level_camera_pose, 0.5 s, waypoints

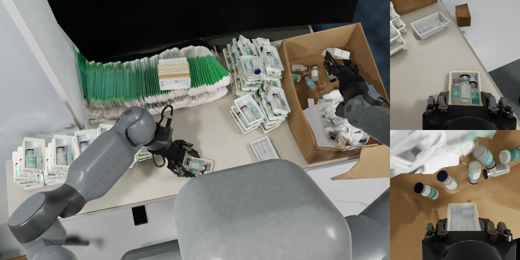R 455 1258 791, -1 46 89, -95 -27 13, 60. L 5 1332 434, 58 80 -13, -22 0 -98, 60. Camera 1350, 0 92 39, 100 0 0
R614815448499546589405473513060 L501833358558580487478500402060

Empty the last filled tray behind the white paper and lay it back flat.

R613815448499546589402481508058 L501833359559580487479500402057
